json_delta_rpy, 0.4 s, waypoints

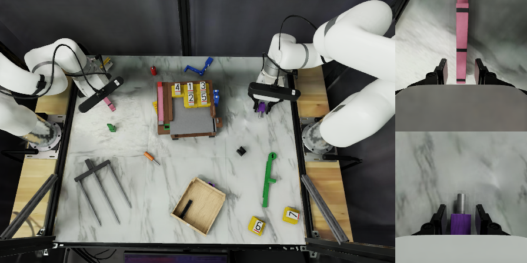R 122 -317 23, -49 10 -87, 18 98 1, 39. L 163 322 70, 0 0 -100, 66 -75 0, 42. Camera -317 -66 991, 33 1 -94, 1 -100 0

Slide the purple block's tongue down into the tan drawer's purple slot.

{"right": {"position": {"x": -0.7, "y": 0.1, "z": -0.4}, "grip": 0.00}, "left": {"position": {"x": -0.1, "y": 0.0, "z": -0.1}}}
